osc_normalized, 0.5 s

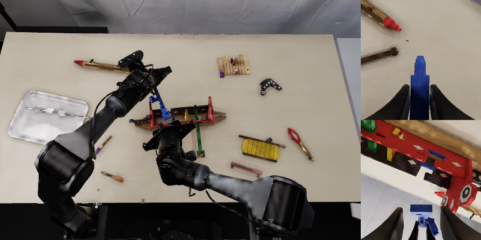R 276 22 159, 74 5 -67, -35 88 -31, 36. L 440 86 155, 55 -5 -83, 36 -89 29, 17. Camera 7 2 933, 34 -2 -94, 0 -100 2

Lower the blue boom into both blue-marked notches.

[0.000, 0.000, 0.000, 0.000, 0.000, 0.000, 0.22, -0.004, 0.001, 0.003, 0.000, 0.000, 0.000, 1.00]
